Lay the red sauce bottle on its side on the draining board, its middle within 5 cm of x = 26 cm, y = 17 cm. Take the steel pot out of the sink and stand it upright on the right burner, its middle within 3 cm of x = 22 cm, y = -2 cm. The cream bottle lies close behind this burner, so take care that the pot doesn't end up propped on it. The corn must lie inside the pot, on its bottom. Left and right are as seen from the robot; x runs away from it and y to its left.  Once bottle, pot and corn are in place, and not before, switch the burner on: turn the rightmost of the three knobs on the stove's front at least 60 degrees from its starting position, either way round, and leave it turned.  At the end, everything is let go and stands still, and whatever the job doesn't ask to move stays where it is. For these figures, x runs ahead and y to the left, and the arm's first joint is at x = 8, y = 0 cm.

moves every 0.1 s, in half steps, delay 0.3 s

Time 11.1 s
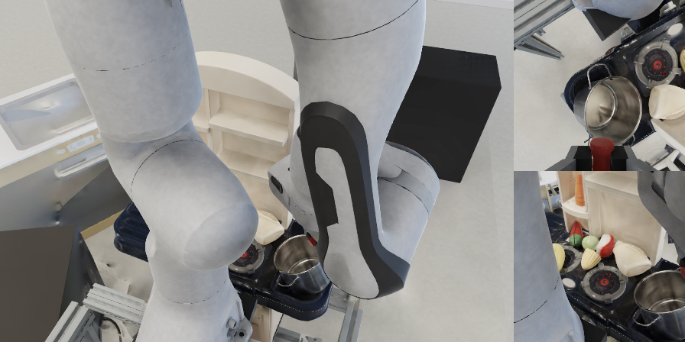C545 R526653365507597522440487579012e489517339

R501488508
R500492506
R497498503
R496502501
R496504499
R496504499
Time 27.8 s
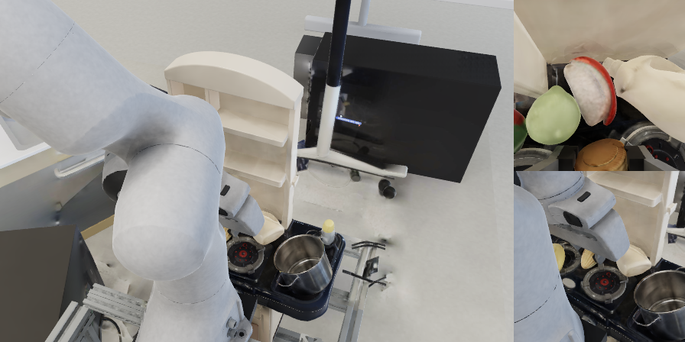C545 R485680392526596507585480452032e417543361

hold
hold
hold
R499494498499500496500
R499488498500500494500
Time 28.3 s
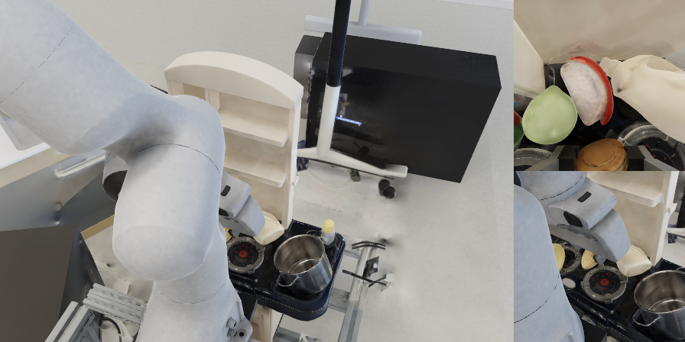C545 R485680392527596507585480451032e417543360

R499474498501492483500
R498460494502486472500
R490448495504474465500
R478440497506464460500
R451450503507454470500
R431458507510450478500
R418468512508448487500
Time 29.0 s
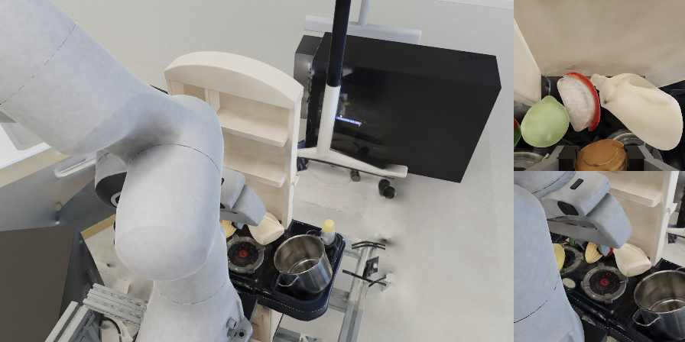C545 R487673393543590512584466459032e417542355

R412472513510450491500e513492395
R410476514508452493500
R409480518507452496500
R407480523506452498500
R407480523506452500500
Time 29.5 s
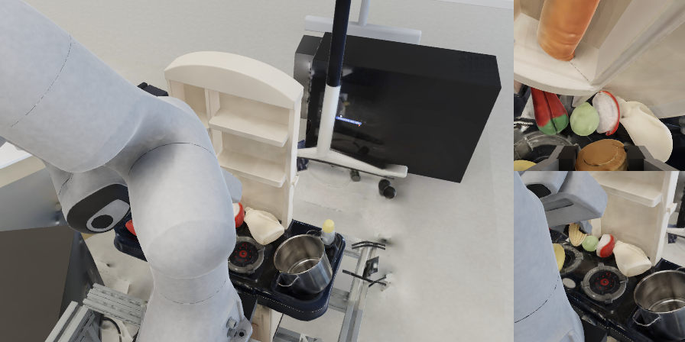C545 R476667396547583532588456483032e417542337

R405480524506450500500
R405480524506450500500
R405480526504448499500
R405480530504448499500
R405478532503446497500
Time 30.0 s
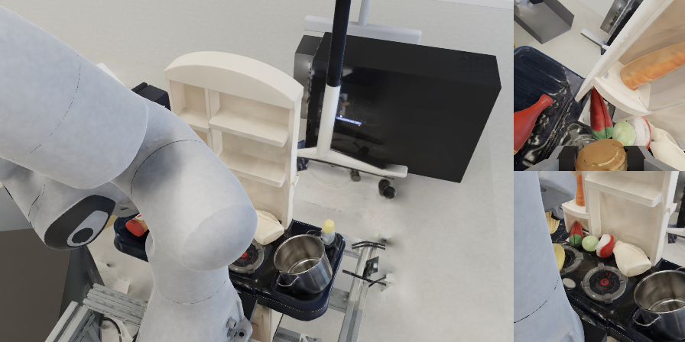C545 R460663398536581546590457506032e422541322

R405478532501446497500
R406474534499444498500e533510439
R406470534497444499500
R413464538493444498500
R420462540491446499500
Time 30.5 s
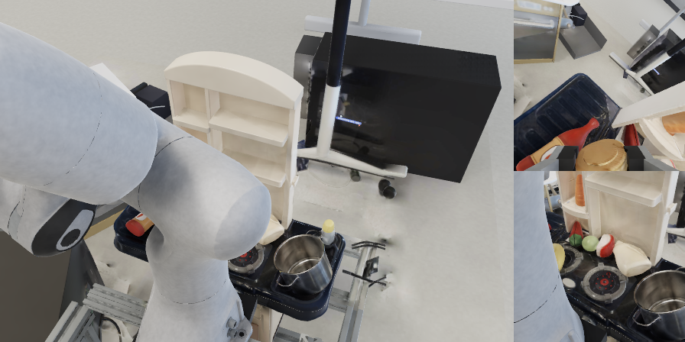C545 R445659402521580556584456531032e429541310

R436458542487446498500e545474490
R448458540484446497500
R463456537482446495500
R475458533479446494500
R484458528475442493500
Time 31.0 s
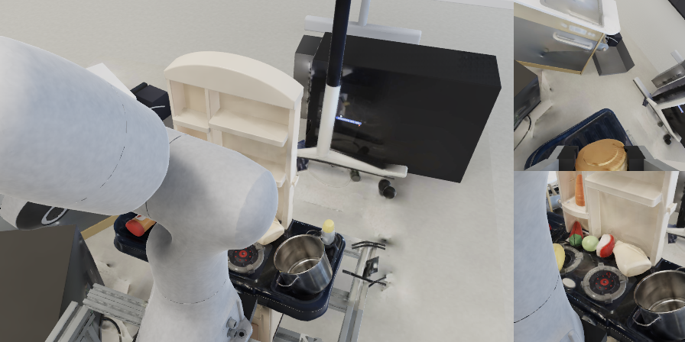C545 R432651409502583556570458558032e437538306

R489462525470440493500e600416569
R496462514466438492500e596442530
R501462504465440490500
R510460493469446487500
R515450487476452485500
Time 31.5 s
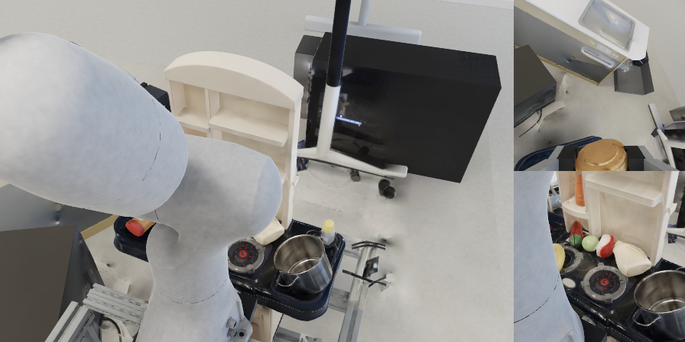C545 R428639419488588546545464582032e447531307

R520446483484462484500
R521446481491468484500
R519456479496476487500
R515468482496482489500
R514484485499488490500
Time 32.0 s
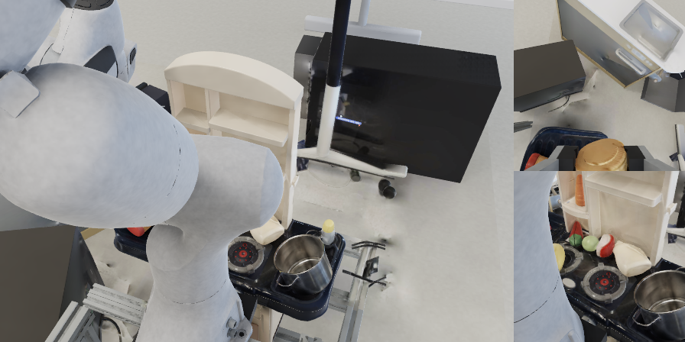C545 R430632418482595525520478596032e454530304

R513494488497490490500e498520475
R511500488497492490500e499514484
R512502490498494492500
R512502492499496492500
R512502492499496492500
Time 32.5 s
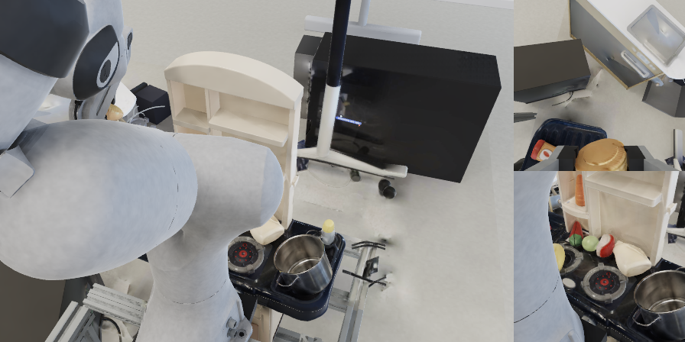C545 R431628417482596523514479597032e455535297

R510502493499496492500
R507500496
hold
hold
hold
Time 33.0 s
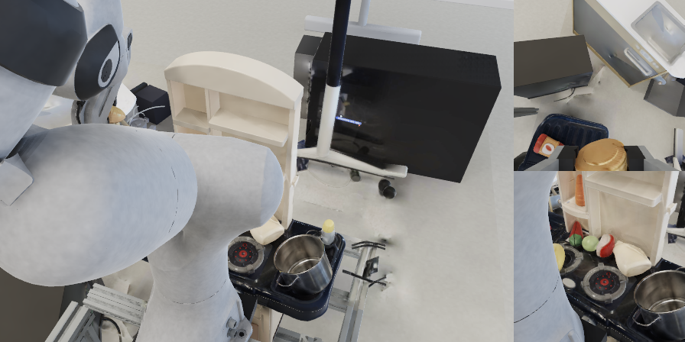C545 R432628416485596523511479597032e455536296

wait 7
R499496498
R503492495497498499500
R512480490496496495500
R517468486494494494500
R529446478493492490500
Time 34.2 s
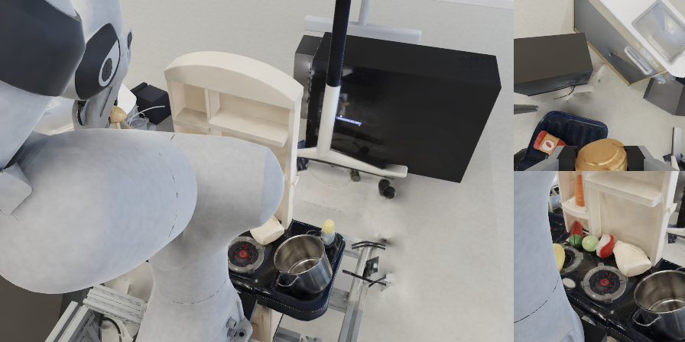C545 R433628416486596522510479597032e455537295

R535430472491490486500e495570432
R547412462492490482500e493588420
R557400455493490477500
R572392450494492475500
R579388445495494472500
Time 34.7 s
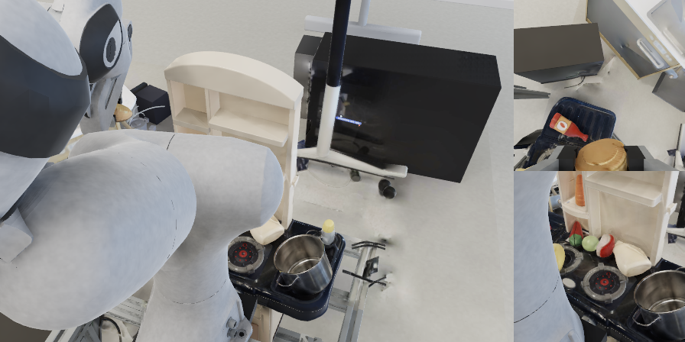C545 R438622411494599513502487599032e455543289

R588392447495496472500
R593396449495498472500
R603406461495498472500
R610414469495498472500
R619428479496500474500
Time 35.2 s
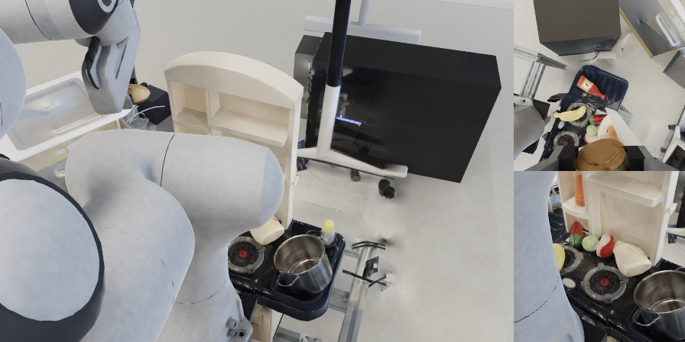C545 R453604399514599507497493600032e455558277

R625436485494504475500
R630446492492504475500e449492525
R631452496492506475500e451478530
R635462503491504478500
R640468510491504478500
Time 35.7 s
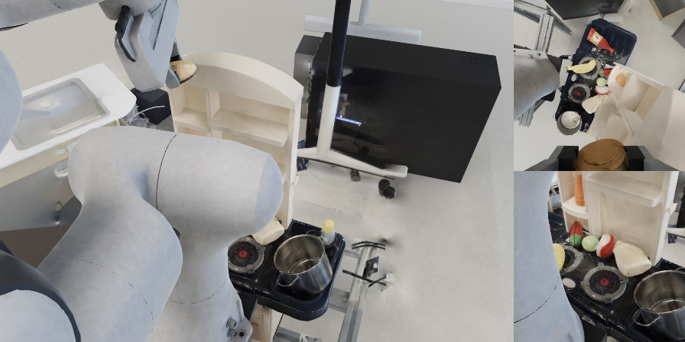C545 R476592394535594504500496600032e449565276

R650482515489504478500
R659494519486504477500
R665508517483502478500e456408585
R667516516481502479500e466396597
R666530512481500481500
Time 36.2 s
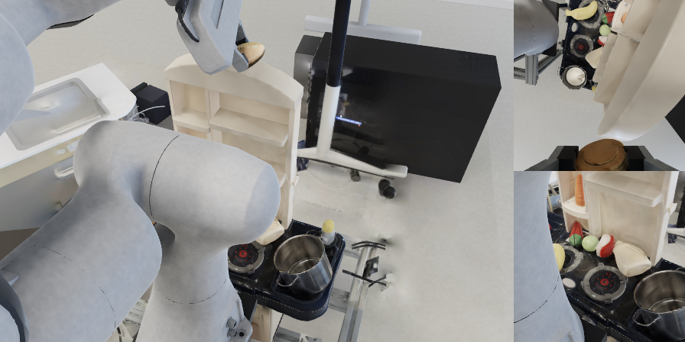C545 R502585393554584499506498600032e441561282

R665542510480498483500
R664558500479494488500
R663568492480492490500e511376641
R657584479479488494500e531378643
R651596473480488498500
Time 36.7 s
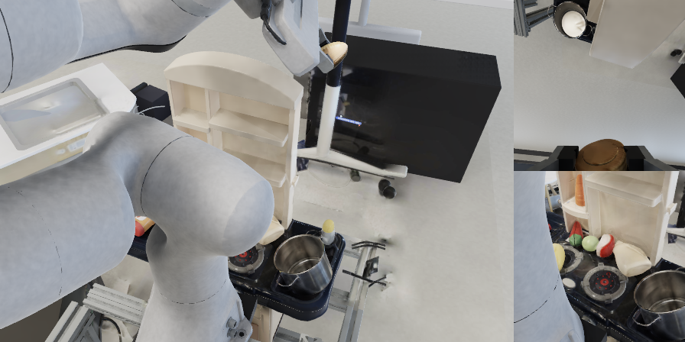C545 R532588394569572491508506600032e435547297

R629610463483486505500
R614622455485484513500
R590628446486482521500
R571630440487482525500
R550624438486480530500e627436577
